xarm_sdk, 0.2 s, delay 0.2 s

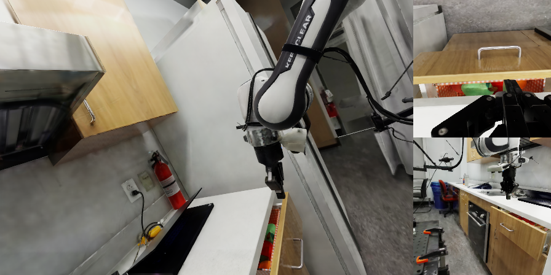R 571 -4 87, 14 3 -99, -5 100 3, 0. Camera 361 455 378, 63 -77 -8, -72 -54 -44
arm.set_servo_cartesian([571.4, -4.4, 87.1, 178.5, 8.3, -177.2])
arm.set_gripper_position(0)

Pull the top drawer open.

arm.set_servo_cartesian([631.5, 9.7, 53.3, 180.1, 11.6, -176.0])
